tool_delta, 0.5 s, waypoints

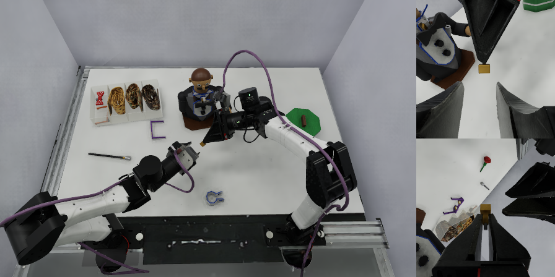R 16 789 457, -91 41 2, -33 -70 -63, 8. L -27 783 413, 71 5 71, 66 30 -69, 38. Camera 962, 2 87 50, 100 -3 0

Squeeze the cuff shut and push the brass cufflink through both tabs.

R495511499497498500492 L498501496501500503501
